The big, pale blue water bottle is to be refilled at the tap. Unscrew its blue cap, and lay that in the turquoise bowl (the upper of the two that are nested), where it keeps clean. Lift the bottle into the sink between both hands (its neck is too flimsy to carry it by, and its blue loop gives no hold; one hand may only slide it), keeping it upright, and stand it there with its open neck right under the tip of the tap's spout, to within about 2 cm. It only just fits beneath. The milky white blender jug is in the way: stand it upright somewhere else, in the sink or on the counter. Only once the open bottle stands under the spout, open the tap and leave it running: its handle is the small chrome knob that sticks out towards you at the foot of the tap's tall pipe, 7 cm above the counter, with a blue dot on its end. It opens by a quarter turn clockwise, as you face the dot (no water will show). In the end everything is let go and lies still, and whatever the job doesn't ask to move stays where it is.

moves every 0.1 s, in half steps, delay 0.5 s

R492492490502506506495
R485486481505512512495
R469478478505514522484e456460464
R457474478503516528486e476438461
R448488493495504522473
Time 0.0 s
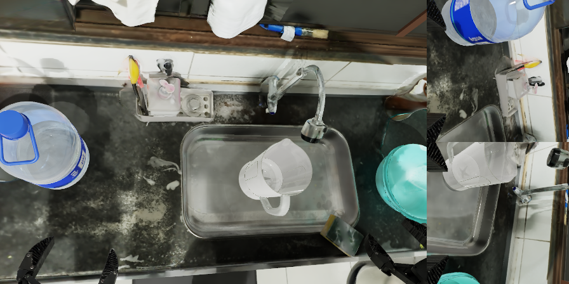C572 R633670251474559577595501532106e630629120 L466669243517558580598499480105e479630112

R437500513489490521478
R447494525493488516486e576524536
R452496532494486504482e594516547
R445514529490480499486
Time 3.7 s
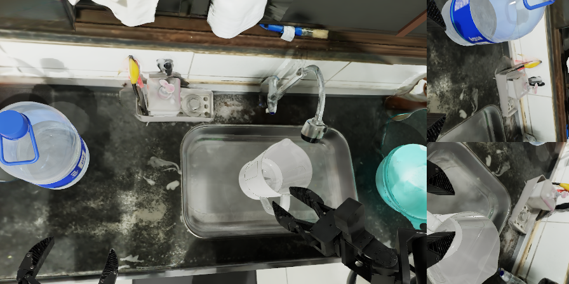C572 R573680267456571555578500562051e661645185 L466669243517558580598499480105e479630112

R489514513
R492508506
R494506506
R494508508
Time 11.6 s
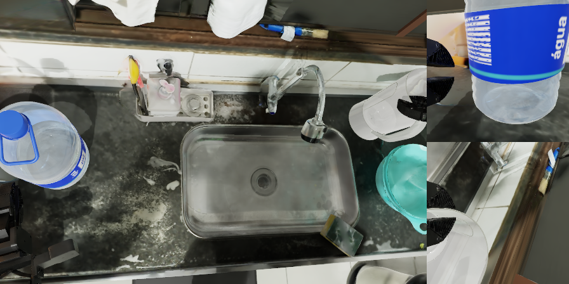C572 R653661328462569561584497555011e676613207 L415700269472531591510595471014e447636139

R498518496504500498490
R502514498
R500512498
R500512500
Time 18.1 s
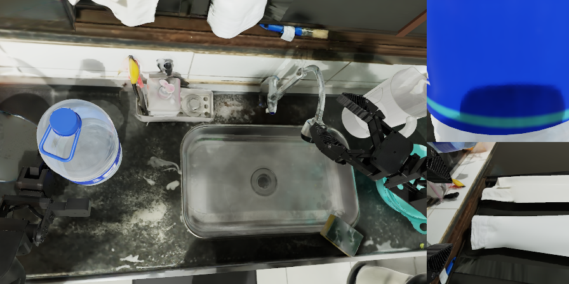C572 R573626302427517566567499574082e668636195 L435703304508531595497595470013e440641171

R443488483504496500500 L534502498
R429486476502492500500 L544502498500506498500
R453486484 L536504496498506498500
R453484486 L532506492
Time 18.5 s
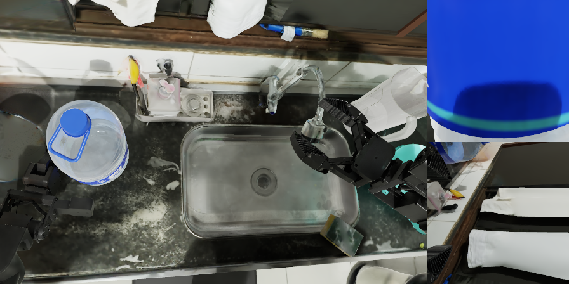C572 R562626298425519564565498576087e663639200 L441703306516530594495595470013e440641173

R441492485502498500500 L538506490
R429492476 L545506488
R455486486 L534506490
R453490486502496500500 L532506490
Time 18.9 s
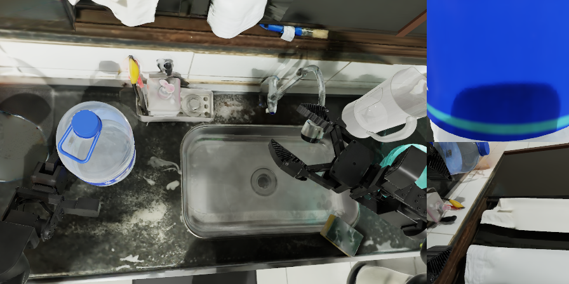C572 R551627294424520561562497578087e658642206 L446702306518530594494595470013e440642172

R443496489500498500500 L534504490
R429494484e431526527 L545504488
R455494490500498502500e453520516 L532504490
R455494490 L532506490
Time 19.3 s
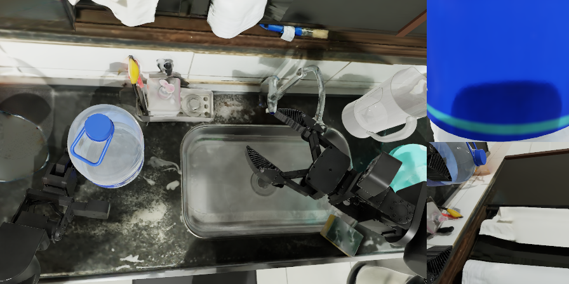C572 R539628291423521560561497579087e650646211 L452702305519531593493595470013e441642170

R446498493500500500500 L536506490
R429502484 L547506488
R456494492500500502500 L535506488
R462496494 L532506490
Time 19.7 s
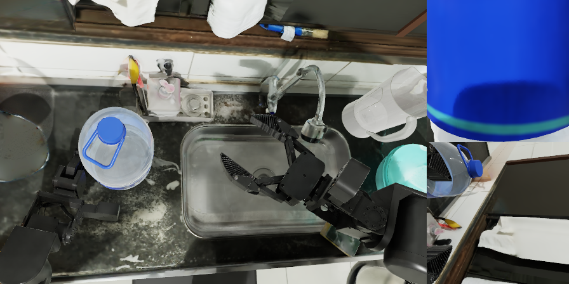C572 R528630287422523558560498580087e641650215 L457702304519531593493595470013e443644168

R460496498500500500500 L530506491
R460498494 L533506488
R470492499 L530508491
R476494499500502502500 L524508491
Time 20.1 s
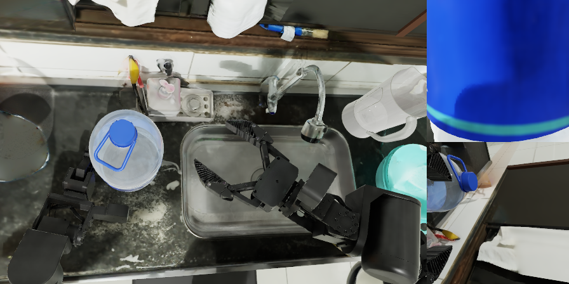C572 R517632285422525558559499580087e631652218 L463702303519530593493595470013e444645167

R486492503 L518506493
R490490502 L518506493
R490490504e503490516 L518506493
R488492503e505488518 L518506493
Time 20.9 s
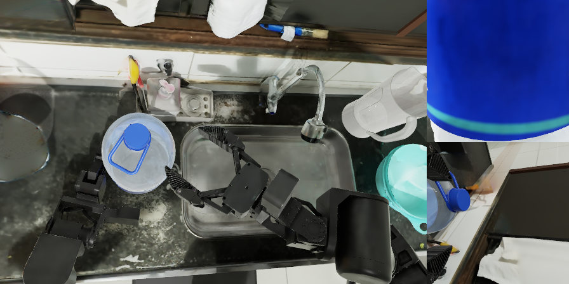C572 R506634282422526557559500580087e622653221 L469702302518530593493595470013e446646165

R496488506500502502500e505488516 L514506493
R498488506e509488516 L512506493
R502488510 L510508494
R502490508 L510508494
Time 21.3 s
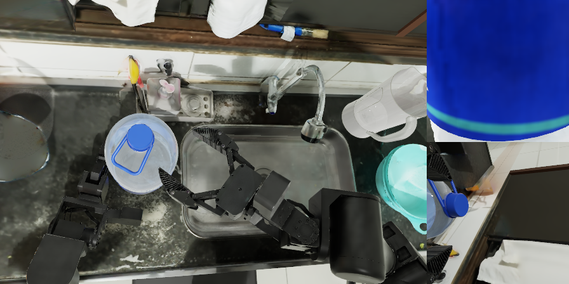C572 R504635282422527557559499581087e622652222 L470702302518530593493595470013e447647165

R504490508 L510506494
R504490508 L508504496
R502490506 L504504498
R500492502
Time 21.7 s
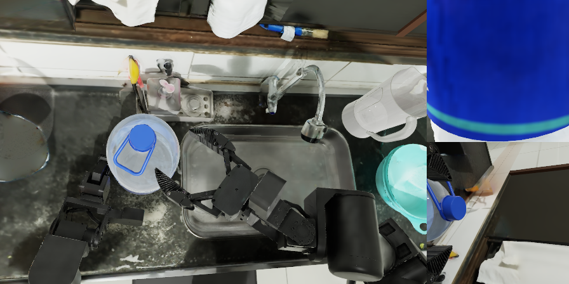C572 R503635281423527557559499580087e622651224 L470702301518530593493595470013e447647165

hold
hold
hold
L480498503500498498500
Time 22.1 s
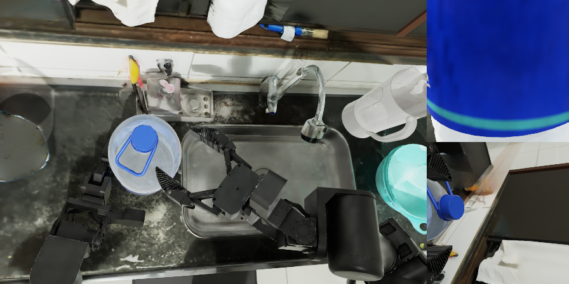C572 R503634282423526558560499580087e622651224 L472703301519531593493595470013e447647164

L458496506498498496500
L452486504489496487509
L454474502483492479509
L466470496483494475515
L470472492481494473511
L467474490481494475516
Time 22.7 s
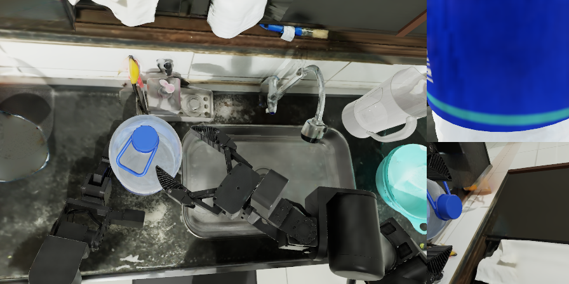C572 R503633282423526558560500580087e622651224 L470704300520532592496595468013e446646164

L471472487483494475512
L475476483483496473518
L477476481483496473513
L477478479483496473518
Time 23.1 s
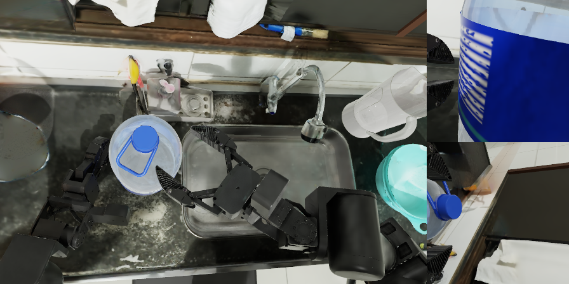C572 R503633282423526558560500580087e622651224 L464701298524542587515587454028e442642163

L483476477485498471513
L487478475485498471519
L487482473485498471514
L495480472485498471521
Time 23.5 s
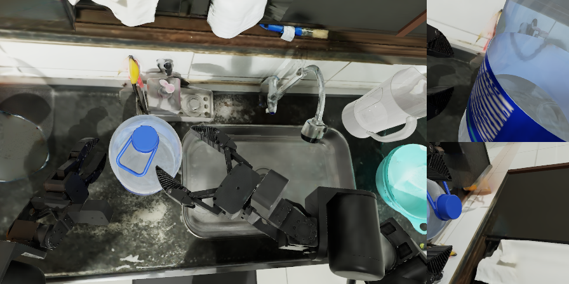C572 R503633282423526558560500580087e622651224 L461697294532549581534574442047e439638161

L499480472485498471515
L507478472488500469521
L511478473488502469515
L517480475488502467519
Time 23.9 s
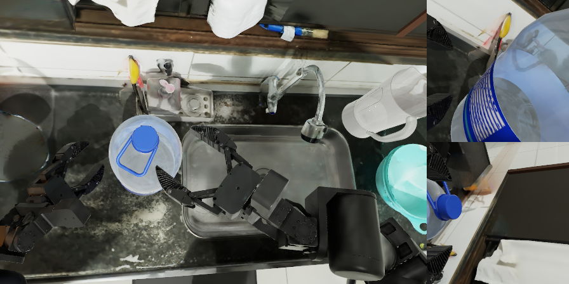C572 R503633282423526558560500580087e622651224 L461693288544549575550556434068e438636159

L521476477490500466514
L529476479492500466510
L533474484493502470505
L520482493495502482500
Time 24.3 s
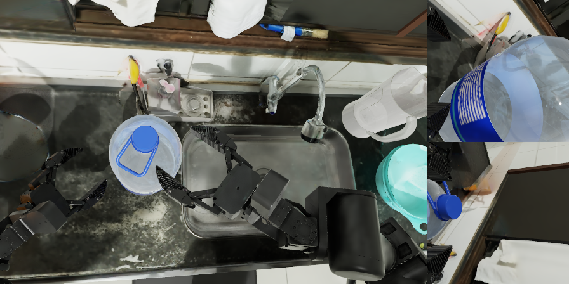C572 R503633282423526558560500580087e622651224 L464689281557545569560536428091e438635156

L518486497499500486500
L520484497499500484500
L522484497497502484500
L514486501497500488500
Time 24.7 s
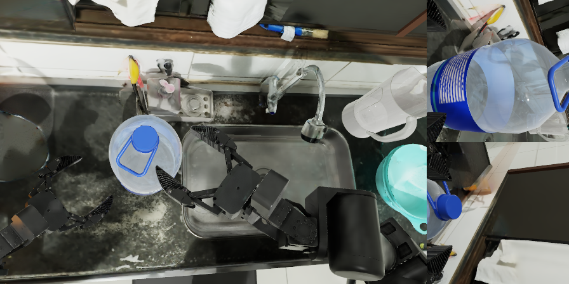C572 R503633282423526558560500580087e622651224 L471684276568534565565515425105e440637154

L510490503500500492500
L508490504500500494500
L506490504500500494500
L506490504502500494500
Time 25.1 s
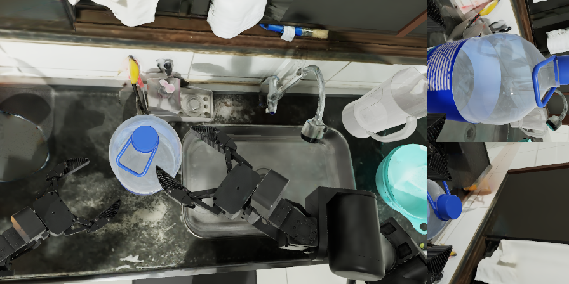C572 R503633282423526558560500580087e622651224 L475681275572527564565507424106e441638154

L506492504502500494500
L506492504
L504492504500500496500
L500494504
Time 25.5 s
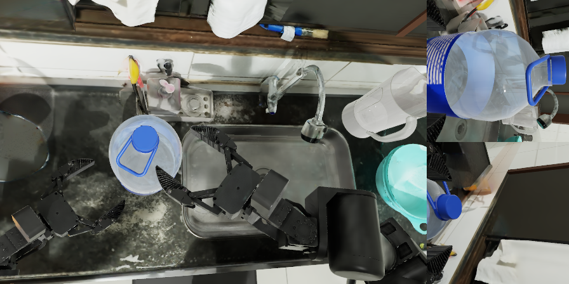C572 R503633282423526558560500580087e622651224 L477680275573524564565503424106e442639153

L498498504
L496496504
L496496504
L496496504
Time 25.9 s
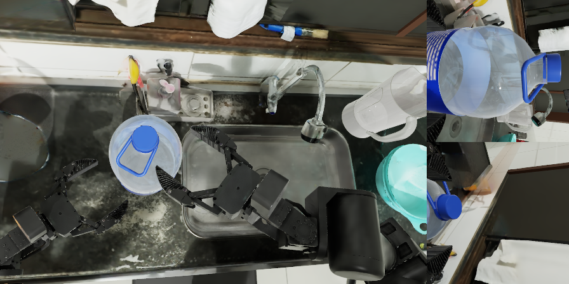C572 R503633282423526558560500580087e622651224 L480679275575521563565501424106e443640153

L496496504
L496496504
L498498502
hold
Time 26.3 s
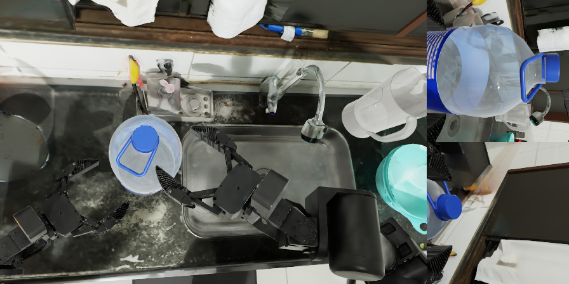C572 R503633282423526558560500580087e622651224 L480679275575521563565500424106e443640154

hold
R482514505500500500494 L506504506
R466528510500500500494 L513506513
R474528503498498498495 L510506509
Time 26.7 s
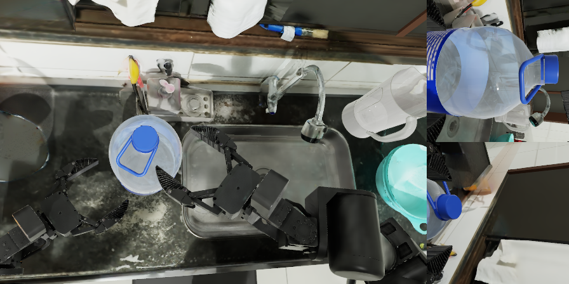C572 R503633282423526558560500580087e622651224 L479678275575521563565500424106e443640154

R476522505498498498485 L508506506
R475516513500500500487 L508508506
R475520511500500500490e495488516 L508508506
R478518509e501486520 L506508506
R488514509 L504506504
R492510506500500498491 L504506502
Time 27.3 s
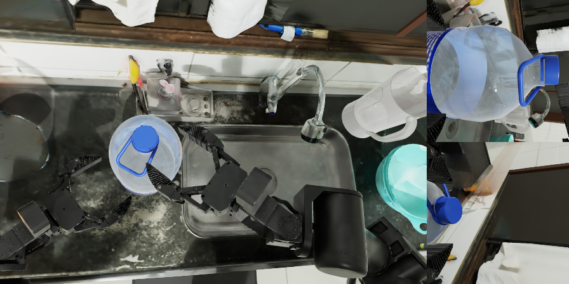C572 R498637284422526558560500580079e619651225 L481679277575520563565501424106e443641155

R490508506500500498491 L506506502
R490508506500500498493 L506506502
R490506506e503486516 L504504502
R492506506e505484518 L504504504
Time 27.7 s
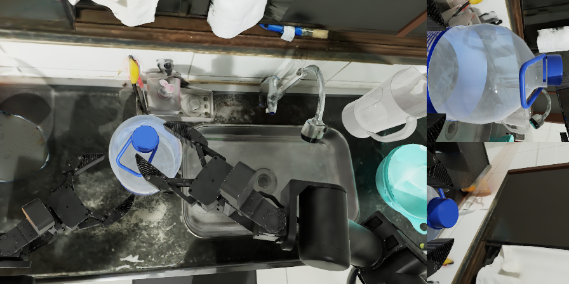C572 R494639286422525558560500580069e618650227 L482679278575520563565500424106e444642156

R495508510 L506506504
R494510508 L504506502
R496506504498500500460 L502506500
R498504500500500500460 L502504500
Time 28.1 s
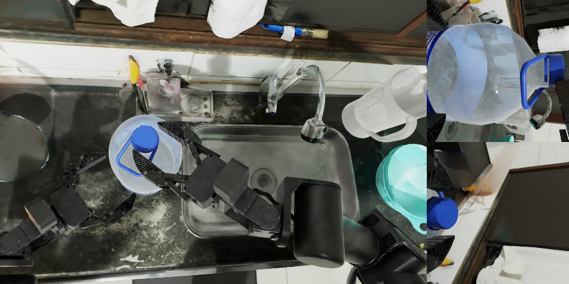C572 R491640287422525558560500580061e617649229 L483680279575520563565500424106e444642157

R500504500500500500460 L502504500
R500504500500500500460
R500502500500500500460
R500502500500500500460
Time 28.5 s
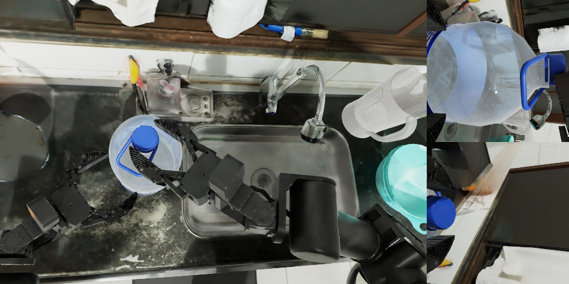C572 R491641288423526558560500580051e617647230 L484680279575520563565501424106e444643157

hold
hold
hold
hold
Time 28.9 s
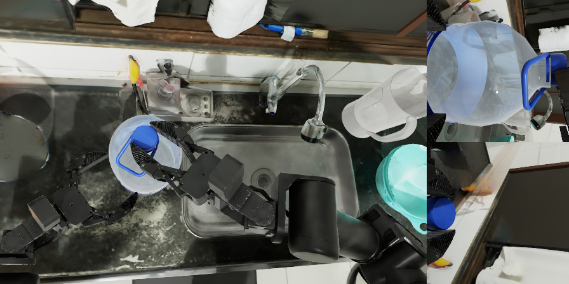C572 R490641288423526558560500580046e618647231 L484680279575521563565500424106e444643157

R500502500500488500490 L502500502500498500494
R498502498500474500490 L504500504500498500494
R502502500500468498490 L504500502500500500495
R502502500500468498490
R500502498500466498490
R500502498500466498490
R500502498500466498490
R500502498500466498490
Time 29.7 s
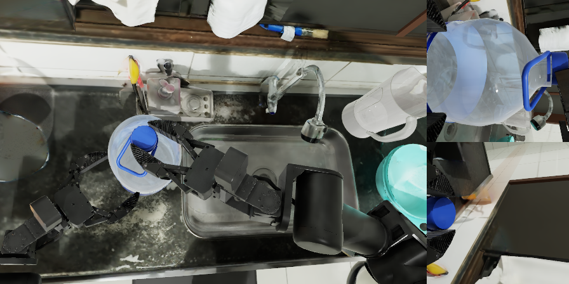C572 R490640288414525545546500589046e621643233 L485680279574521564565500424103e445643157

R500502498500466498490
R500502498500466500490
R498504498500468500490
R498504496500472498490
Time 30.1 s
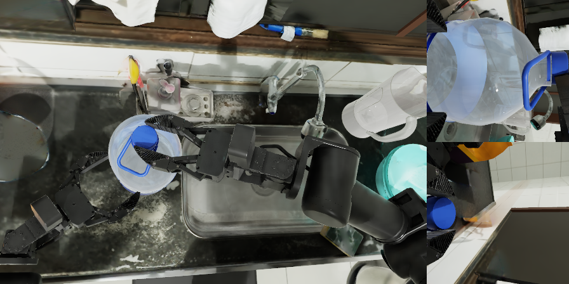C572 R490640288406525522523500597046e625637239 L485680279574521564565500424103e445643157

R498504496500484498517
R498502498500496498517
R498502496500498500515
R498498498500500500507
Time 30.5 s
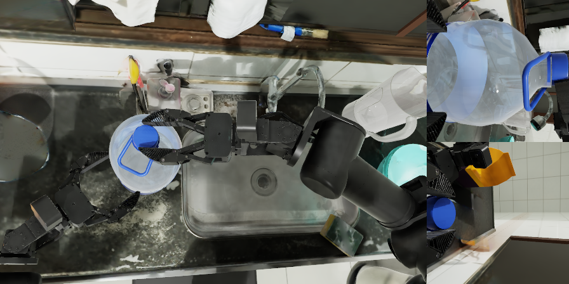C572 R490640287403525498498499600046e624631243 L485680280574521564565500424103e445643157

hold
hold
R498496500
hold
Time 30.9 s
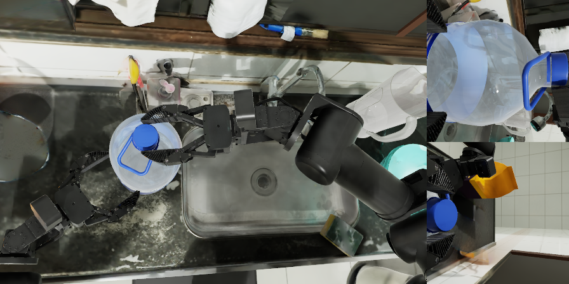C572 R490641287404526491490500600060e622629245 L484680280574521564565500424102e445643157

R500498502500512500500
R500500502500524500500
R502500496500528502500
R502500494498532502500
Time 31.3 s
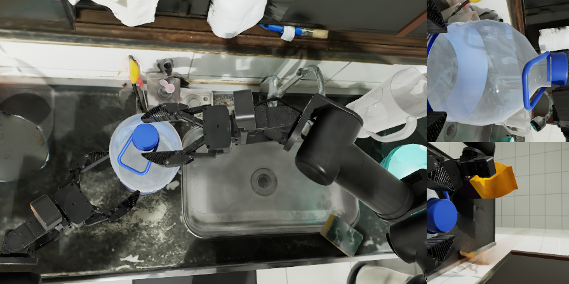C572 R490641287404526491491500600061e623630244 L484680280574521564565500424102e445643157

R502502494498532500500
R500500492500532500500
R500498496500532500500
R498498492498532502500
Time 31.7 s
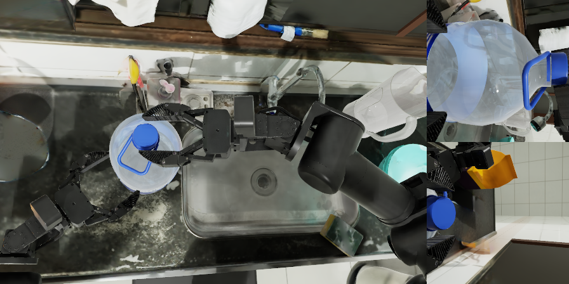C572 R490641288404526506506499600061e624632242 L484680280574521564565500424102e445643157

R498498494498532502500e474540469
R498500490498532502500
R498498494500530502500
R498500494500526500500
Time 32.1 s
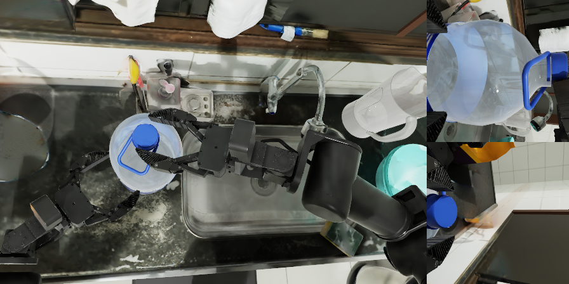C572 R490641289409527531532499595061e625638237 L484680280574521564565500424101e445643157

R498500494500514500460
R496500494498502502460
R500502500500500500460
R498502496498500500460
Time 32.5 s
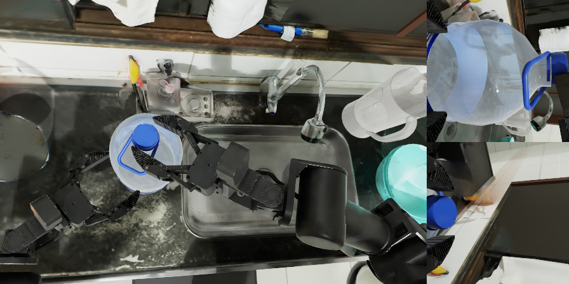C572 R491641289419526553554499584061e620645232 L484680280574521564565500424101e445643157

R498502496500500500460
R498502496500500500460
R500502496
hold
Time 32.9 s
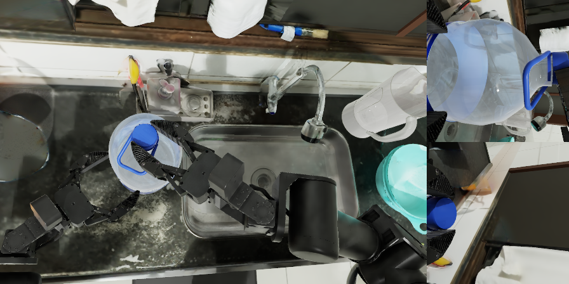C572 R491641289423526558560499580045e616648230 L484681280574521564565500424101e445643157

hold
hold
R498502496500484500490
R498502496500470500490
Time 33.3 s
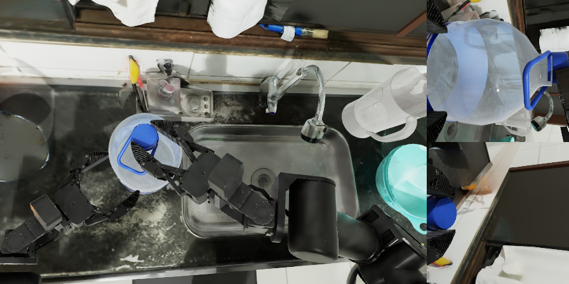C572 R491641289423526558560499580045e617647230 L484681280574521564565500424101e445643157

R500502500500466498490
R500502500500464498490
R500502500500462498490
R500504500500462498490
R500504500500464500490
R500504500502464500490
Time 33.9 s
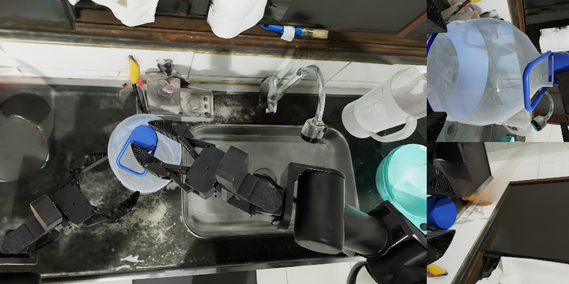C572 R490640288414525544545500589045e621643233 L484681279574521564565500424102e445643157

R500502500502462498490
R498502500500462498490
R498498500500462498490
R498496500500462498490
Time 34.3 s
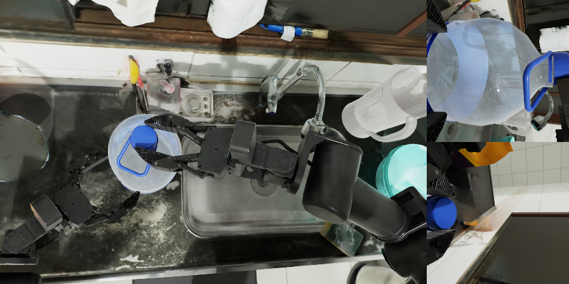C572 R490640287405525518518500598045e625636239 L484681279574521564565500424102e445643157

R496494500502466500490
R496492500502468500490
R496494500502482500490
R494496502
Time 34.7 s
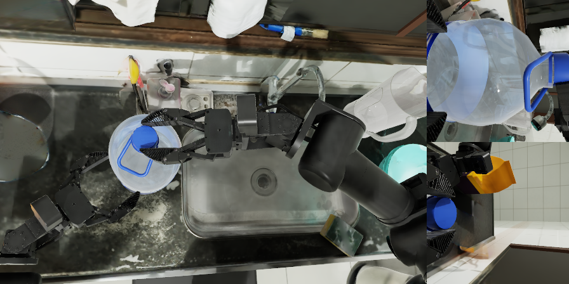C572 R491640287404526490489500599045e622629245 L485681279574521564565500424102e445643157

hold
hold
R498498498
R498498498
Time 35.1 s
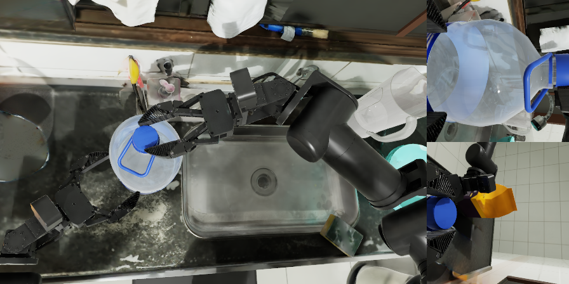C572 R491639286408526470469500595046e615624249 L484681280574521564565500424102e445643157

R498498500
hold
hold
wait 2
R500482500
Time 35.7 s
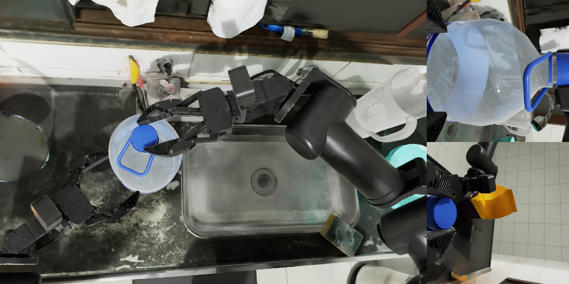C572 R490639287408526470469500595046e613624249 L484681280574521564565500424102e445643157

R500464500
R506436500498504500490
R512422499496510498490
R533422510494526496490 L502502498
R549426514490534497490 L502502498
R563436509488536497490 L502502498
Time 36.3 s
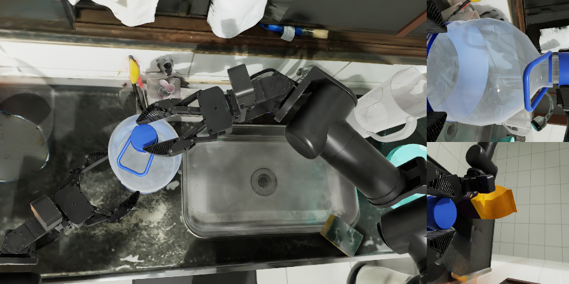C572 R490637287408526470469500595046e615622249 L484681280574521564565500424102e445643157

R567444511488536497490 L502502498
R571456510488532497490 L502502498
R573464514490530497490
R563474515492524496490
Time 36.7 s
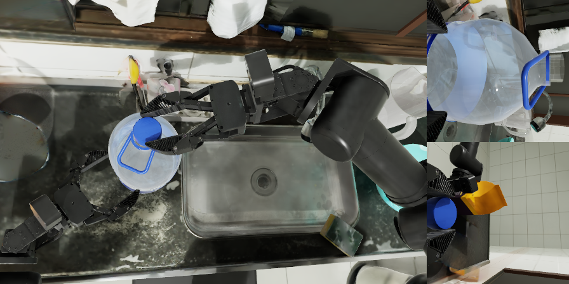C572 R495622286405527481483508598046e622619250 L484680280574521564566501424101e445643157

R563482515492522496490
R571488514492524496490
R579490518492524498490e539518472
R551494515496516498490e519516481
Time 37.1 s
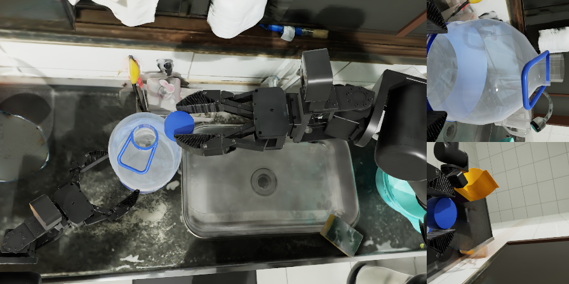C572 R508613286404529501506518598046e634619246 L484680280574521564566501424101e445643157

R551500513494514498490
R567502513492518498490
R583506520492522496490
R555504513496514498490
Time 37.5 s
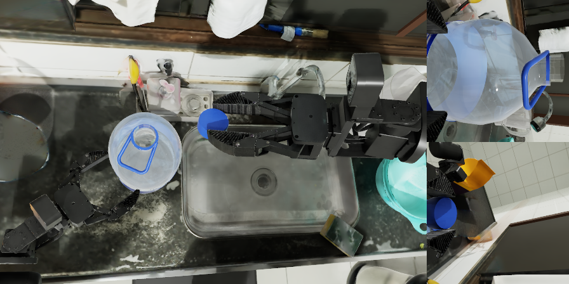C572 R521610287406531513521524595046e642620242 L484680280574521564566500424101e445643157

R555508513496514498490
R569514513494516496490
R581516518494518496490
R555510513496512498490e525504473
